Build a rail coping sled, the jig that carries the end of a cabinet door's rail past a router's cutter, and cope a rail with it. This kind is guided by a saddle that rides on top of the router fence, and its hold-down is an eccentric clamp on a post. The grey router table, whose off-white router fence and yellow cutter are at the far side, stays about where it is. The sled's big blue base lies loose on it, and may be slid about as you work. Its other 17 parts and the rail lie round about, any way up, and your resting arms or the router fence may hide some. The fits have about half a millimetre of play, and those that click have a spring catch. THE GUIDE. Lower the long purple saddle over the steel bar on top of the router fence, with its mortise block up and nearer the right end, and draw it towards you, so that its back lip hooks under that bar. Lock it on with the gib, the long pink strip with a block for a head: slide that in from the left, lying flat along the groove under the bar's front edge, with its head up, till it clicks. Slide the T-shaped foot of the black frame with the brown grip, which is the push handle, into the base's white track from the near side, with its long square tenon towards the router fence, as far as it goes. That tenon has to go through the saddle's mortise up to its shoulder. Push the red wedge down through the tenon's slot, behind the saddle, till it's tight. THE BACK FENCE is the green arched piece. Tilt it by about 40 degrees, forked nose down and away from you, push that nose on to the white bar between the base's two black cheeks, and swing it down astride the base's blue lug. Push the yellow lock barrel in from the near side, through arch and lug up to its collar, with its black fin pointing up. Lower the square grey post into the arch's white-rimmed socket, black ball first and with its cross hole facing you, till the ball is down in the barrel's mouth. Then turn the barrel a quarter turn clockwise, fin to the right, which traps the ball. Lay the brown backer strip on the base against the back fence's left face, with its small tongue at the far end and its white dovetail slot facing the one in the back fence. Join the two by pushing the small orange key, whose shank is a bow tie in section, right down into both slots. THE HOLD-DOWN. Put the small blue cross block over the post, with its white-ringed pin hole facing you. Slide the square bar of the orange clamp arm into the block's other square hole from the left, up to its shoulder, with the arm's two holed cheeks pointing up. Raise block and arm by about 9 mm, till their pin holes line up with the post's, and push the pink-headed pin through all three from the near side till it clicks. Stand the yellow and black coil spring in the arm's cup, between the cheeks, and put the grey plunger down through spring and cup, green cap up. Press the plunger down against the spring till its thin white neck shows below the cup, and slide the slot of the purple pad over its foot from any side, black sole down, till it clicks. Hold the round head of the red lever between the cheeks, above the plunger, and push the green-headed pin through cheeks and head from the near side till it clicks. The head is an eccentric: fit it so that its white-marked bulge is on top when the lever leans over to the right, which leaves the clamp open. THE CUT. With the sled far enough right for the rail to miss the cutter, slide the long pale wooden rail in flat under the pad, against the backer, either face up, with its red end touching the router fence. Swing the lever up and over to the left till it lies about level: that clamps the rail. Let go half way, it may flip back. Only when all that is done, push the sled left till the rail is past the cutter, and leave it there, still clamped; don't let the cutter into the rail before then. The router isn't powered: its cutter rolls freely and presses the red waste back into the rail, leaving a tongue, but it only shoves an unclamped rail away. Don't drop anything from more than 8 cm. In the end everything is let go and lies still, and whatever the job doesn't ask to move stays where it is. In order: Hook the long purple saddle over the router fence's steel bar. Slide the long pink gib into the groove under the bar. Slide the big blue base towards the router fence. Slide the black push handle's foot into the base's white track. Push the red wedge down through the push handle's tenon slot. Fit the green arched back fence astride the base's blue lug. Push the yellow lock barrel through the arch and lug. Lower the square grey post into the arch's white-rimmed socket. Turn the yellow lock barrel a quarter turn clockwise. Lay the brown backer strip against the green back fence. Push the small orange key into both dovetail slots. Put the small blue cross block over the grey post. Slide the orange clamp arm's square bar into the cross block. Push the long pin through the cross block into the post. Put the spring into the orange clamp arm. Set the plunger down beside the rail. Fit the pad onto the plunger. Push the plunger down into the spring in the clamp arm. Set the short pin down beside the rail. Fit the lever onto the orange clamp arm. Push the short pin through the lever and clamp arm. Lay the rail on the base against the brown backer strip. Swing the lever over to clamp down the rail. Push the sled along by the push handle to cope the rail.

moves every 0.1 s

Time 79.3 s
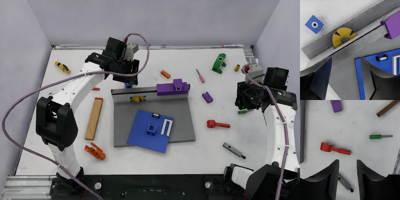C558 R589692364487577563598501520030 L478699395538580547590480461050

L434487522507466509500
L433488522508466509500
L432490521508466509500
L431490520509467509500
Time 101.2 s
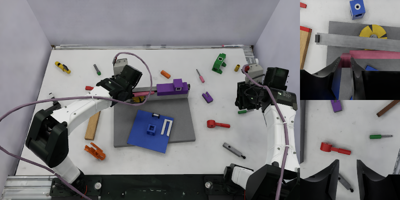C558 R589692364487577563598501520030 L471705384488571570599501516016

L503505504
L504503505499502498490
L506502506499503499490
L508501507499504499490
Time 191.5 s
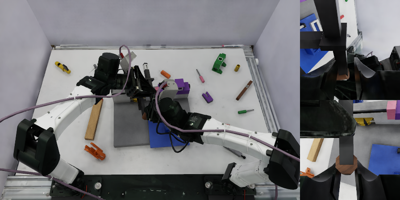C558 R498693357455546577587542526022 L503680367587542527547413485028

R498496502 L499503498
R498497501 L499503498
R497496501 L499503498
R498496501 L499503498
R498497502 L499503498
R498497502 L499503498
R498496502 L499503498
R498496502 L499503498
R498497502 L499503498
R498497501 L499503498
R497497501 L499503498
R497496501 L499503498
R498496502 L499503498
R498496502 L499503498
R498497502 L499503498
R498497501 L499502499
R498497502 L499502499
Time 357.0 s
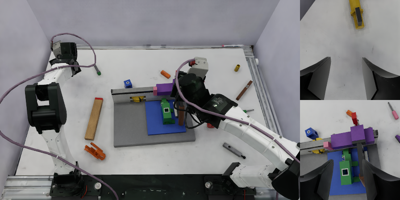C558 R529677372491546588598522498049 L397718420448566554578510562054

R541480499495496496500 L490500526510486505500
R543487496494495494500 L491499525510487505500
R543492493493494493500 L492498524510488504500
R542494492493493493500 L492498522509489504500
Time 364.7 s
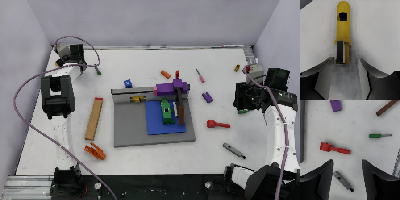C558 R589692363487577563598501519049 L391734439434554551562503578043

L489502507
L489502506
L489502506
L490499505
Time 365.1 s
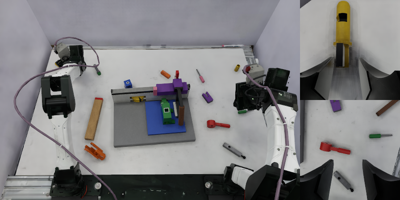C558 R589692363487577563598501519049 L390736439434555551562503578043

L491498505
L492497504
L492496504
L492496504
L492497504
L492497504
L492497504
L492496504
L492496504
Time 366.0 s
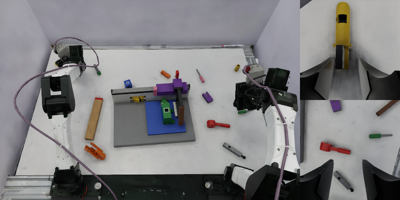C558 R589692363487577563598501519049 L389736440434554551563502578043

L493497503
L495497503
L496498503
L496498503
L496498503
L496498503
L496498502
L496498502
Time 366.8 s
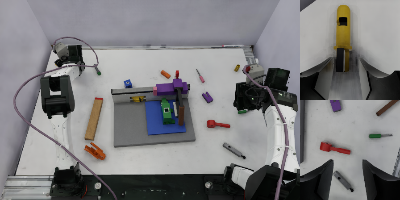C558 R589692363487577563598501519049 L388736440434554552563502578043

L496498502
L497498501
L497499501
L497499501
L497499501
L497499501
L497499501
L497499501501500500460
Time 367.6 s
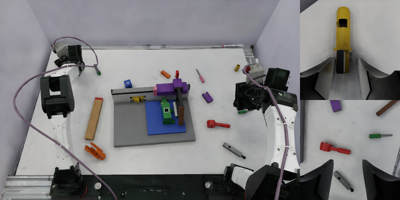C558 R589692363487577563598501519049 L388736440434554552563502578036

L498500500500500500460
L499500500500500500471
L501500500500500500482
L501500500500500500482
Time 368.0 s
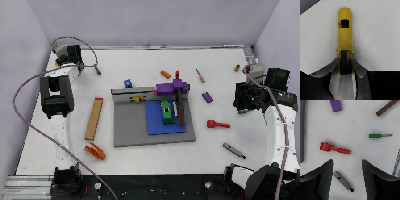C558 R589692363487577563598501519049 L387736440434553552563501578020

L501500500500500500482
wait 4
L500491500
L500482500
L501473500
L501467499
L506466489497501500490
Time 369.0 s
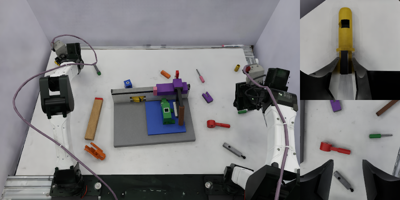C558 R589692363487577563598501519049 L387733441434554552563502578020

L511466479493502499490
L519463468490503498490
L526458462489503498490
L528460460490503499490
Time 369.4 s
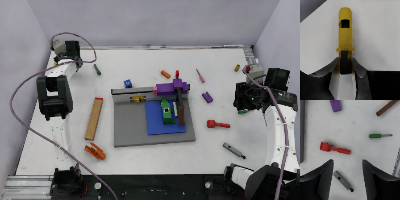C558 R589692363487577563598501519049 L389728434435560547564509576020

L533465458489504499490
L534473455488504499490
L532476451487503500490
L531475449488502501490
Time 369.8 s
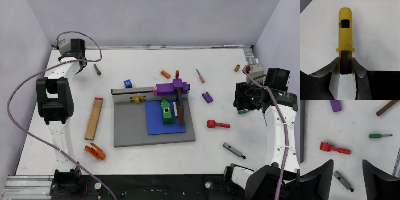C558 R589692363487577563598501519049 L399723425439565544568516571020

L530473449489502502490
L529471449489502502490
L519474460493500503490
L516475459493500504490
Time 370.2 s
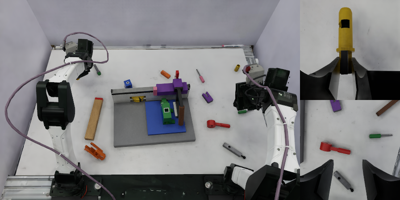C558 R589692363487577563598501519049 L409718416442570542572522565020

L517477455492500505490
L521477449491501506490
L514477458494499506490
L516475458495500506490
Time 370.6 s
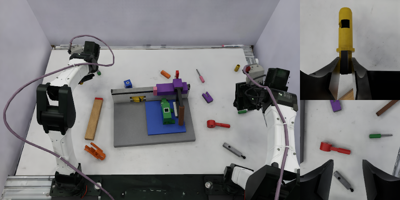C558 R589692363487577563598501519049 L416715407442571539574527561020

L515476456495500507490
L518476449493501508490
L511479457494500508490
L514477458495501508490
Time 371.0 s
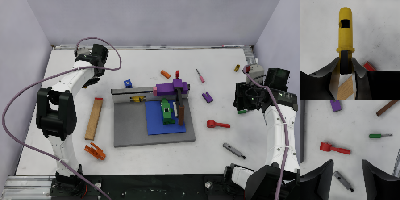C558 R589692363487577563598501519049 L423711399441571538576532556020

L514479456496501508490
L516479449495502509490
L508480457496500509490
L511478458498501509490
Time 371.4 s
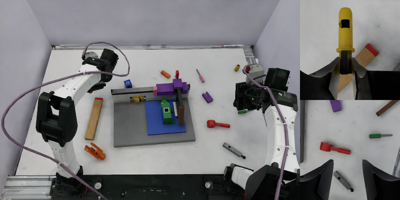C558 R589692363487577563598501519049 L431708390441571539578537551020

L511479457498501509490
L514480451497502510490
L508481458498501509490
L510481458499502510490
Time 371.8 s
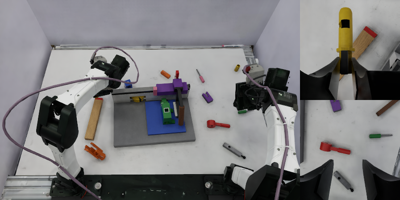C558 R589692363487577563598501519049 L440705382441570541579539547020

L509483457500502510490
L512482453500503511490
L506483461501503510490
L507483462502503509490
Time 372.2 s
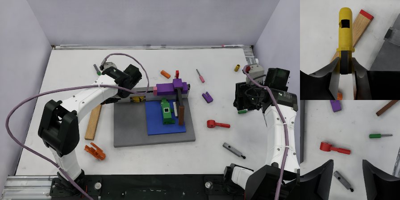C558 R589692363487577563598501519049 L448704373442568545581542542020

L507484462503503509490
L512484458503504510490
L506485465503503509490
L507486465504503509490
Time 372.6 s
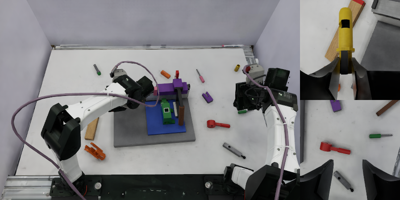C558 R589692363487577563598501519049 L458703365444566550583542538020

L506486467505503508490
L512486464506505509490
L507487470505505508490
L507489472506504508490
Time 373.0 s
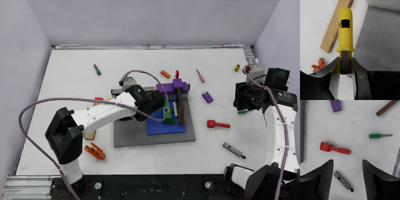C558 R589692363487577563598501519049 L466702357447564556585540534020

L509491474507504507490
L515493472508506507490
L510493478507505508490
L512495480507505506490
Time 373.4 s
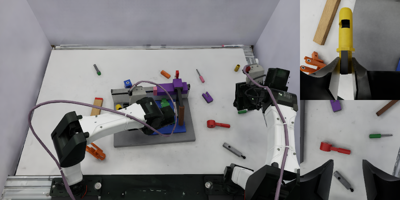C558 R589692363487577563598501519049 L475703349452562562588538530020

L513494482509505505490
L519494479510507504490
L513493483508506505490
L514495484508506504490
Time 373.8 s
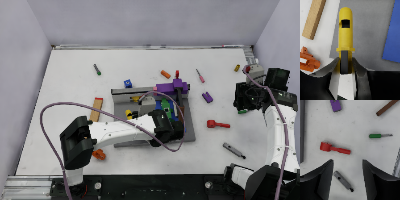C558 R589692363487577563598501519049 L484705343458561568591533526020

L515495486509505503490
L521497483510507502490
L527500480511509500490
L528502480511509499490
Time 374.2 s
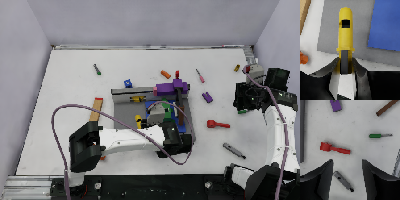C558 R589692363487577563598501519049 L494708336465559573593528522020

L524500486511507498490
L527501488511507496490
L529502489512507494490
L523500492511506496490
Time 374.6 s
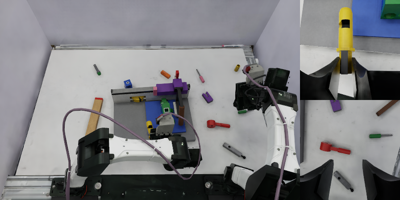C558 R589692363487577563598501519049 L504712331475557578597520517019

L525502491510507494490
L527503491510507493490
L529504491510507492490
L528505492510507493490
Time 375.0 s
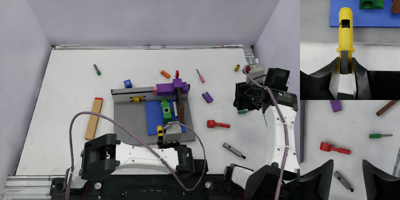C558 R589692363487577563598501519049 L514715327485556581599510512019

L519502496509505495490
L516500499508504495490
L513498501508504496490
L510498501508503497490
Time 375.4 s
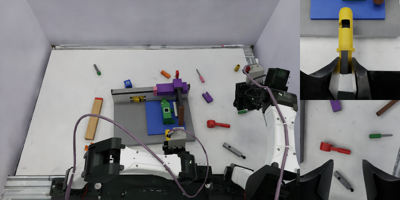C558 R589692363487577563598501519049 L520718324492556582600502508019

L505501504507503500490
L500503507507502502490
L497502507507502503490
L493503507507502505490
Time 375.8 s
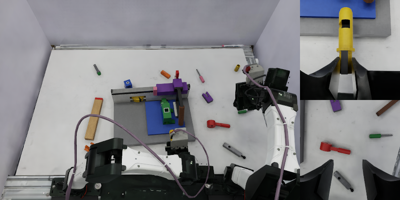C558 R589692363487577563598501519049 L525720325497556583600495508019

L489505508507502507490
L486506509507502508490
L486505509507502508490
L486504510506501508490
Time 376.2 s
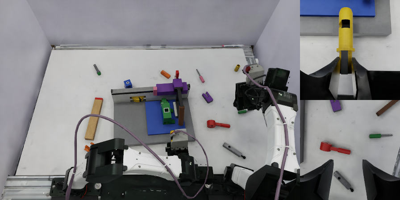C558 R589692363487577563598501519049 L525722325498556583600495506019

L486501510506501507490
L485500510506500507490
L484499509506500508490
L484498508506500508490
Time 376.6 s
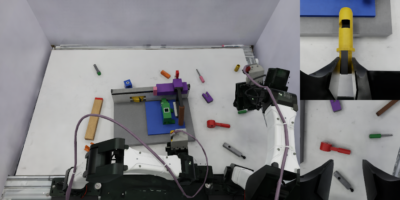C558 R589692363487577563598501519049 L525723325498556583600495506019

L485497508506500508490
L485497508506500508490
L485497508506500508490
L485497508506500507490
L485497508506500507490
L486498507506500507490
L487498506505500506490
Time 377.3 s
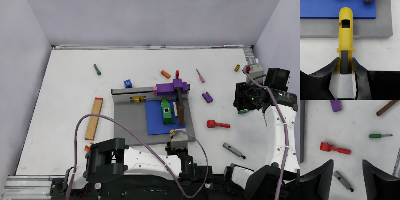C558 R589692363487577563598501519049 L525723326498554584600495506019

L487498506505500506490
L487498505505500506490
L487498505505500506490
L487498505505500506490
L488498505504500506490
L488498505504500506490
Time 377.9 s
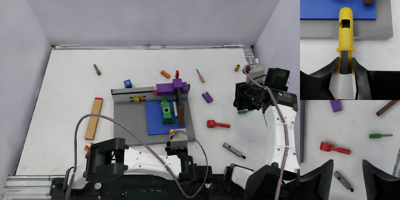C558 R589692363487577563598501519049 L524722326497553585600496506019

L489498504504500506490
L489499504503500505490
L489499503503500505490
L490499503503500505490
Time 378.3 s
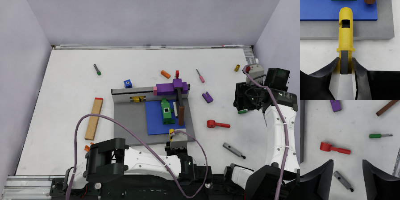C558 R589692363487577563598501519049 L524723327497553585600497506019

L491498503503500505490
L491498503503500504490
L491498503502500504490
L491498503502500504490
L491500505502500504490
L490502507502500504490
L490503510503499504490
L492503511503499503490
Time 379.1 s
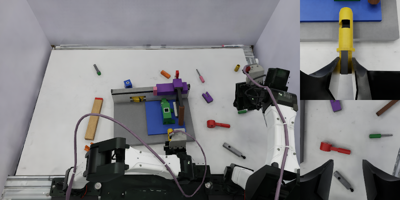C558 R589692363487577563598501519049 L522724328495552585600499506019

L494502511503499502490
L494503511503500503490
L494504510503500503490
L494504511503500503490
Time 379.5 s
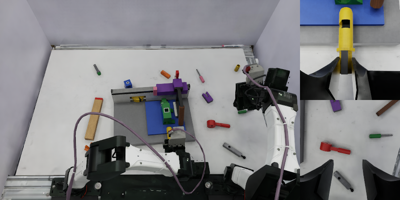C558 R589692363487577563598501519049 L522725330494552585600499507019

L494504510503499502490
L494504509503499502490
L494503508502499502490
L494503506502500503490
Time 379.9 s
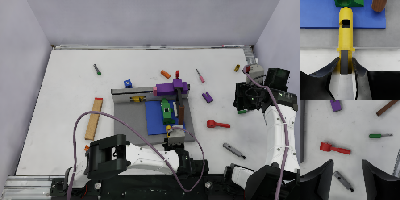C558 R589692363487577563598501519049 L522726332494552585600499508019

L494502505502500503490
L495501504502500503490
L495500503502500503490
L494500503502500503490
L495500503502500503490
L495500503502500503490
L495500503502500503490
L495499503502500503490
L495499503502500502490
L495499503502500502490
L495499503
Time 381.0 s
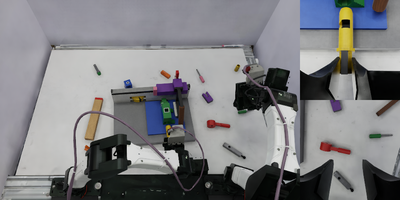C558 R589692363487577563598501519049 L521727333493551586600500508020

L495499502
L496499502
L496499502
L496499502
L496499502
L496499502
L496499502
L496499502
L497499501
L499498501
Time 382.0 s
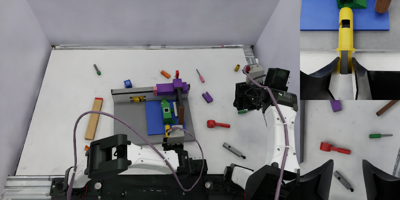C558 R589692363487577563598501519049 L520727333493550586600501508020

L500498501
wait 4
L501498501
L501499503
L501499504
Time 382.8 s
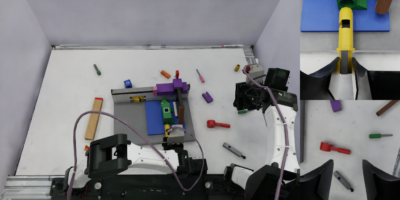C558 R589692363487577563598501519049 L520727334492550586600502508020

L501499504
L500499504
L501499503
L500498503
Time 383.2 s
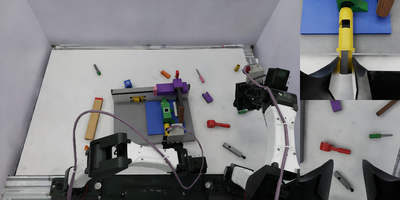C558 R589692363487577563598501519049 L520727335492550586600502508020

L501497503
L501497501
L501497500
L502497500
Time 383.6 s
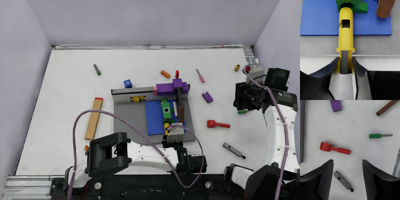C558 R589692363487577563598501519049 L520727336492550586600503508020

L502496500
L501496500
L501496500
L501497500
L501496499
L501496499
L501496500
L501496500
L501496499
L501496499
L501496500
L501496500
L501496500
L501496499
L501496499
L501496500
L501496500
L501496499
L501496499
L501496499
L501496499
L501496500
L501496500
L501496500
L502496500
L502496501
L502496501
L502496500
L502496500
L502496500
L502496500
L502496500
L502496500
L502496500
L502496500
L502496500
L501496500
L501497500
L501498500
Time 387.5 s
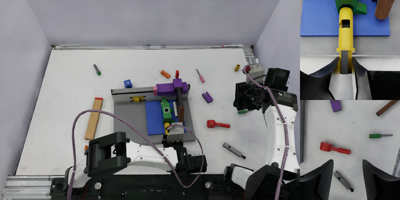C558 R589692363487577563598501519049 L520726336492550586600502508020

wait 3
L501500502
L501500503
L500500505
L500500505
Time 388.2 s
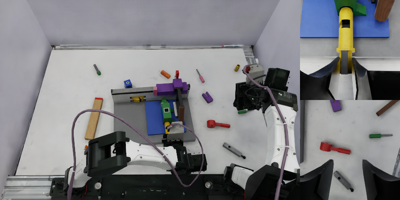C558 R589692363487577563598501519049 L520726337492550586600502508020

L500500506
L500501506
L499501507
L498502508
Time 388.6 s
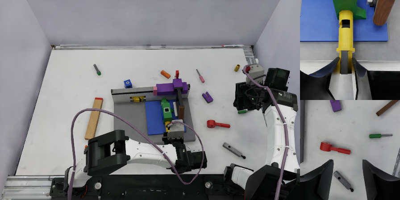C558 R589692363487577563598501519049 L521726339492550586600501508020

L497502508
L497502508
L498501508
L499501507
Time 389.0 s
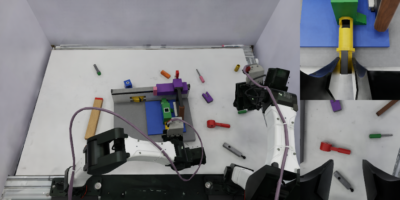C558 R589692363487577563598501519049 L520726341492550586600502508020

L499501508
L499501508
L498501508
L499501508
